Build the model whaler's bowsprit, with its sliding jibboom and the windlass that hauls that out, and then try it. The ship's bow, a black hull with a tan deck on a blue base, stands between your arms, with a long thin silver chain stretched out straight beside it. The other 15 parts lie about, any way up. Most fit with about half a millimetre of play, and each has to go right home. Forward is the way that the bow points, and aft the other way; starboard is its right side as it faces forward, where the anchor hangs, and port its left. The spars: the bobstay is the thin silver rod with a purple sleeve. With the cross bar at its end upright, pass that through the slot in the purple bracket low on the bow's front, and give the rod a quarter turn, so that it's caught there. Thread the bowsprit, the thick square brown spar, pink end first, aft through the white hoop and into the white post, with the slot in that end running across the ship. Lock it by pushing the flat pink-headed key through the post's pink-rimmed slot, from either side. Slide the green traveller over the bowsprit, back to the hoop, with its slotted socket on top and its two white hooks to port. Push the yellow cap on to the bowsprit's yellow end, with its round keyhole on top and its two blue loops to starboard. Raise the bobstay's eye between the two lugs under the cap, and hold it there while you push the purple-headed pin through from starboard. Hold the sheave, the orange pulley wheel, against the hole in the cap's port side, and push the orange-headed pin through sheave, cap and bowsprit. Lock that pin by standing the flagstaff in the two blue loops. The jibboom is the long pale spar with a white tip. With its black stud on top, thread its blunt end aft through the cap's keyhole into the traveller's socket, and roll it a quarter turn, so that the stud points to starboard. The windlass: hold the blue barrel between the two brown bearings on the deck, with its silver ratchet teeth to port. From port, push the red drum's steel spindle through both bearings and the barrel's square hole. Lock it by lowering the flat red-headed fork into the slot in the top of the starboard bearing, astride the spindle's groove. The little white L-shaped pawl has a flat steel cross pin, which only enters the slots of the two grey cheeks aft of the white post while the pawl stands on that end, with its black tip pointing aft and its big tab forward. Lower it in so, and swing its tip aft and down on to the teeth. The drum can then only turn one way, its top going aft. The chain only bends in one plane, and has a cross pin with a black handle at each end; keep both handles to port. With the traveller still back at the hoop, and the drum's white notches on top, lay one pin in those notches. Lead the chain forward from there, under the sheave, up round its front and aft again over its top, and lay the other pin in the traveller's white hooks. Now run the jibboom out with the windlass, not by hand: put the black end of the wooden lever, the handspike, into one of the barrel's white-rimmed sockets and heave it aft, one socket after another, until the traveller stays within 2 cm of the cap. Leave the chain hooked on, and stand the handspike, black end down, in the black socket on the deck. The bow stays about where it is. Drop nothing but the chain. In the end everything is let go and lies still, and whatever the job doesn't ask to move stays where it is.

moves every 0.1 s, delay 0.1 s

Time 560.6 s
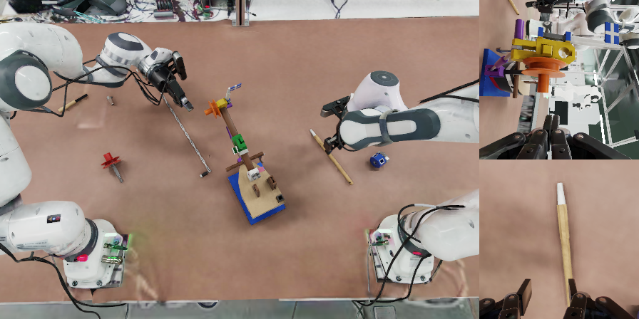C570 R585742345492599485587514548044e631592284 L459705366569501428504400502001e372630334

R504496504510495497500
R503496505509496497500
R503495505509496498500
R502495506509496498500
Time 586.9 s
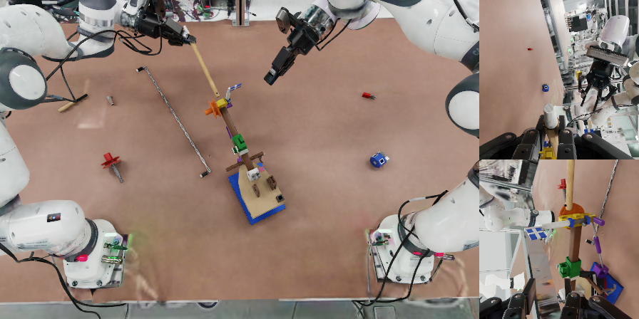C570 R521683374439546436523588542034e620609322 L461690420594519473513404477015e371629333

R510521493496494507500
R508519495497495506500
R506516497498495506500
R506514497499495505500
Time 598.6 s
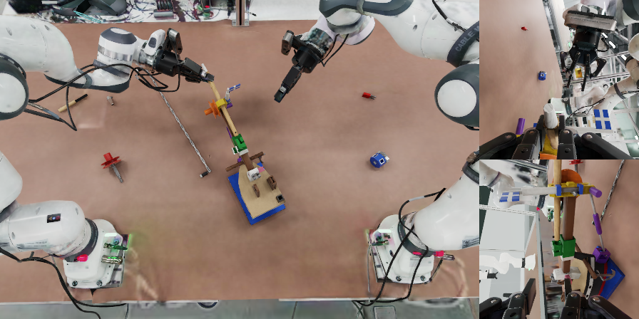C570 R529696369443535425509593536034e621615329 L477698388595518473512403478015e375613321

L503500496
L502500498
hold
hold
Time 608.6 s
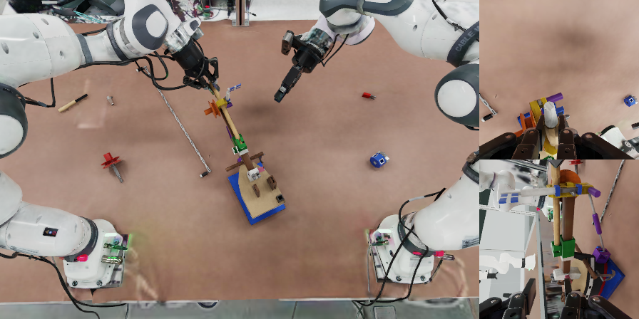C570 R529696369443535425509593536034e621615329 L480702380549583472586460533015e389602304

L501504499488498513490
L501505499488497513490
L501505499489497513490
L501505499489497514490
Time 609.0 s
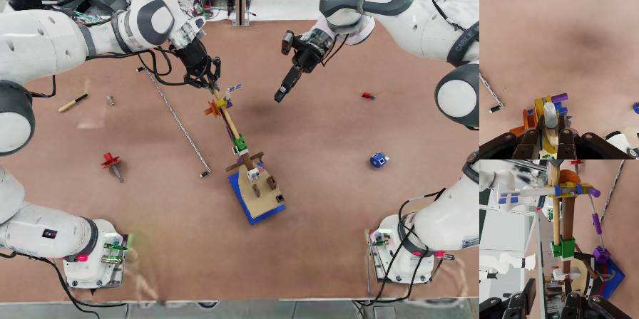C570 R529696369443535425509593536034e621615329 L480702380542585469588471537015e391604306

L501505499489497514490
L501505499488497514490
L500505499488496514490
L500505499488496515490
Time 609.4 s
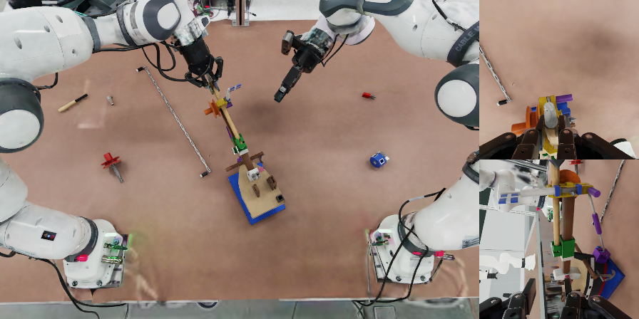C570 R529696369443535425509593536034e621615329 L480702380534587465589482541015e393606309

L500505499489496515490
L501505499489496515490
L500505499489496515490
L500505499489496515490
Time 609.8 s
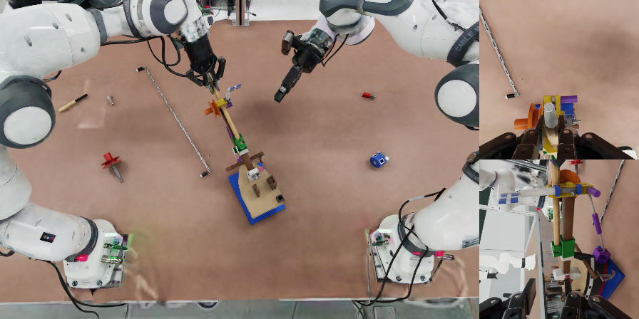C570 R529696369443535425509593536034e621615329 L479702380526588460589494545015e396609312

L500505499491497512490
L500505499493498509490
L500505499494498507490
L499505499494498506490
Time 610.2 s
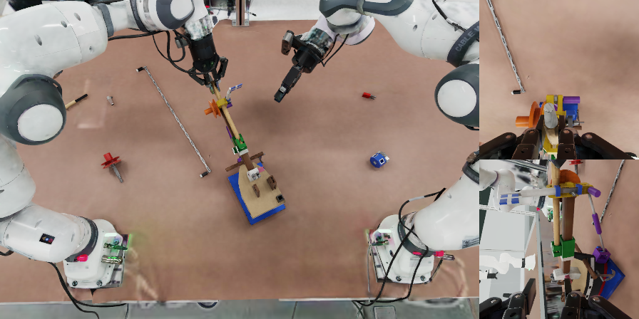C570 R529696369443535425509593536034e621615329 L480702380520588457589502546015e398612315

L499505499495498506490
L499505499495498505490
L499505499495498505490
L499505499495498505490
L499505499495498505490
L499505499495498505490
L499505499495498505490
L499505499495498505490
L499505499495498505490
L500503499495498505490
L500500500495498505490
L500501500495498505514
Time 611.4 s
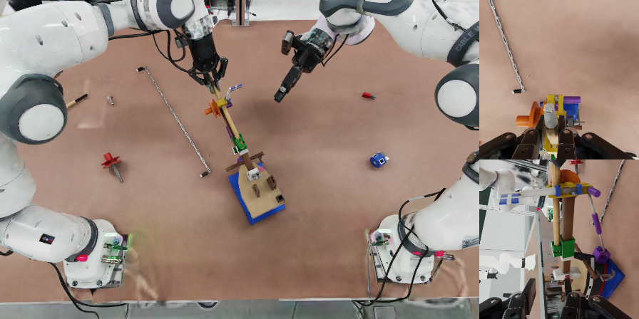C570 R529696369443535425509593536034e621615329 L480702380520588456588503547015e398612315

L500501500495498505513
L499501500495498505513
L499501504497498504500
L496503511498497504500
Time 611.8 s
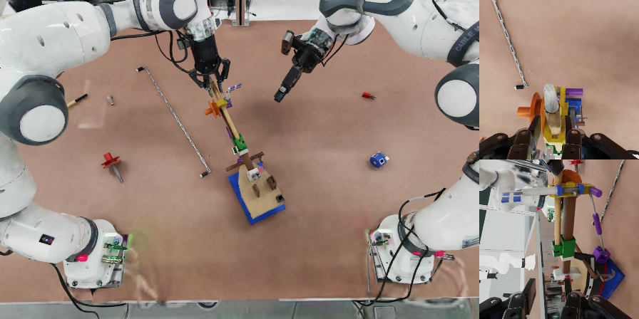C570 R529696369443535425509593536034e621615329 L481701376518587453589506545028e399613315

L493503516499497503500
L494503517500497502500
L495502515
L496499510
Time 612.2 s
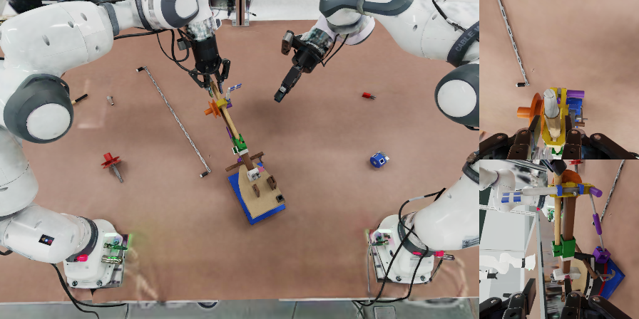C570 R529696369443535425509593536034e621615329 L480702378518586452587509548028e400614317

L497498505
L499497500
L499498498
L500499497
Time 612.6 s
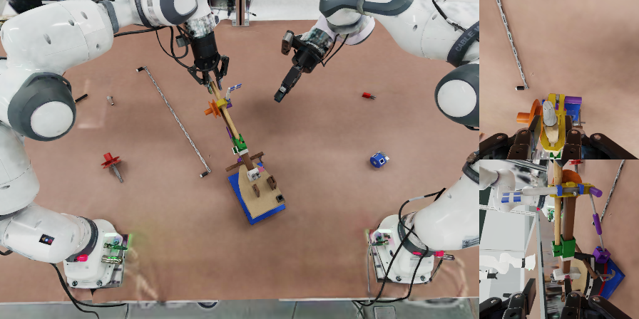C570 R529696369443535425509593536034e621615329 L479702381517586453587509548028e400616318

L500499496
L500499496
L500499497
L499499497
L498499498
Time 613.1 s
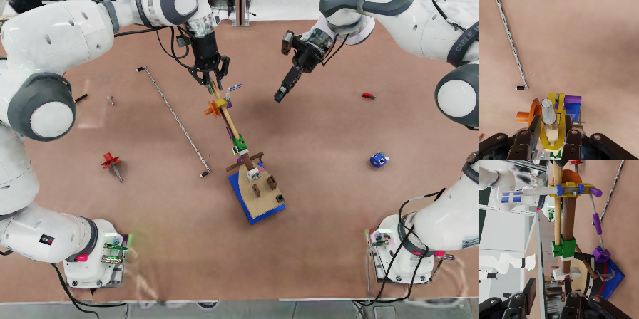C570 R529696369443535425509593536034e621615329 L480702380517587453587509548028e400616318

L498499498
L498500498
L498500498
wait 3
L500501502
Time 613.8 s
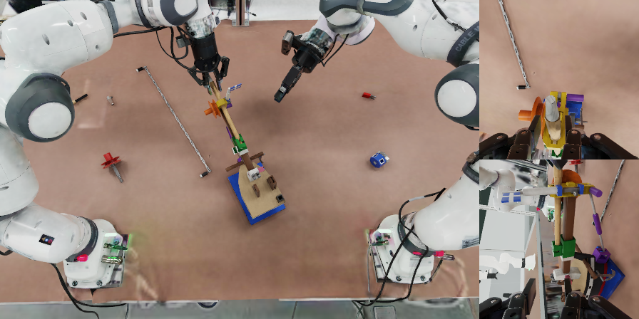C570 R529696369443535425509593536034e621615329 L479701379517587453587509548028e400615317

L500501503
L500501503
R511505497500505494500 L500496504
R522510494500510488500 L500491504
R532514491499515483500 L500485505
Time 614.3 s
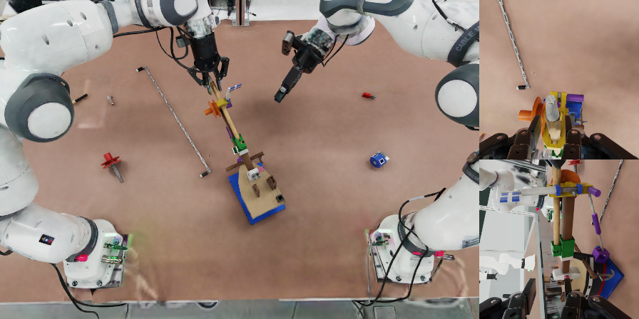C570 R530697369443536426512593536034e622614328 L479701379517587453587509548028e399615317

R538513487499518480500 L500481506
R540512485499519478540 L500479506
R540511483499520478540 L499479505
R540512483499519478540 L491474503
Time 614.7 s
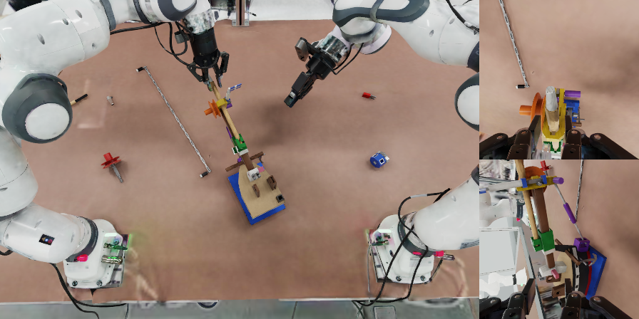C570 R541703367438548438537588531048e625606318 L480696381517587455587508549028e399614316

R540513483499519478529 L483470501498500502500
R539513484499518478516 L470471497498500502500
R538513485500517478500 L460474493499499503500
R529509488500512483500 L464482492
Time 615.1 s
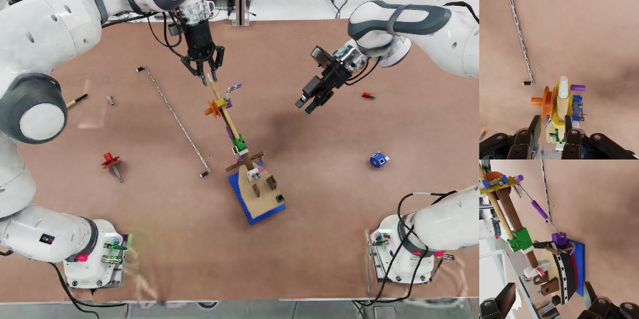C570 R551707364437558448556580522077e628599308 L475690381517587454587509549028e397612315

R526507490500511485500 L460490486499500503526
R525507492500511485500 L458496482498501502526
R526509493500511485500 L454499480498502502526
R527509493499512484500 L451500479499502502513
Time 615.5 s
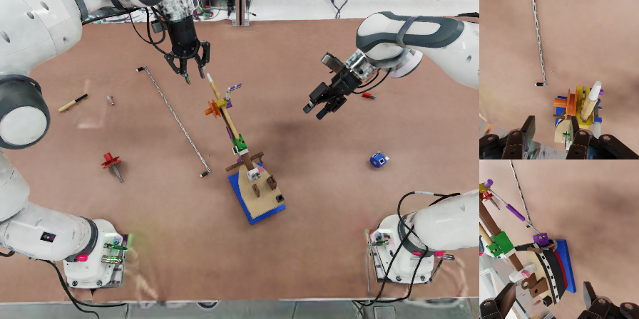C570 R558710362440567456569571514077e630595299 L464687379515588455585512552048e393606309

R528508492499512484500 L449499479499501502500
R527506492500512484500 L451498479
R527506492500512484500 L451497480500501501500
R527505492500512485500 L452497480
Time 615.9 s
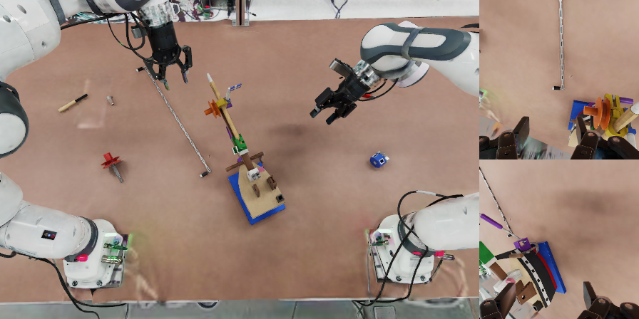C570 R566715360445574462579561504077e632593293 L450687373512588453583516553055e388601302

R527505492500511485500 L453498481501502501500
R527505493500512485500 L453499482501502501500
R527505494500512484500 L454499482501501501500
R527505494500512485500 L455500483
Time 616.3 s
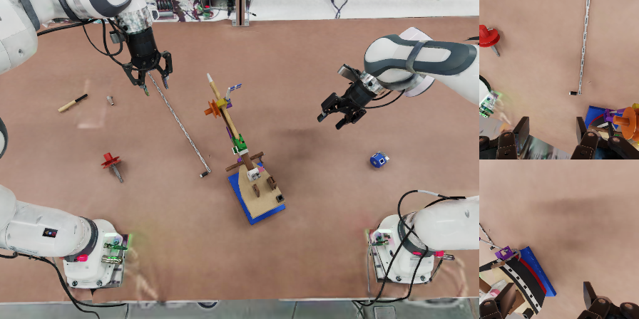C570 R574718358452581468587549493077e633592286 L435687368510588453582519554055e384597294

R527505494501512485500 L455502483501501501500
R527505494501512485500 L455505484
R526504494501512485500 L457506485501501501500
R526504494501512484500 L459511486
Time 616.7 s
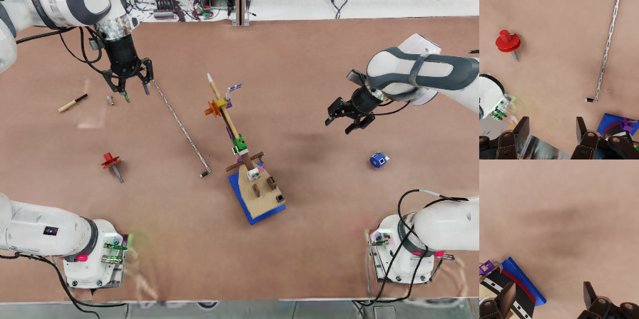C570 R582722356460587473591537482077e634591281 L421688363508588453581522555055e381594286

R526504495501512484500 L460515486502501500500
R525504495501512485500 L462517487502501500500
R525504496501512485500 L464521487502501500500
R526504496501512485500 L465524488502501501500
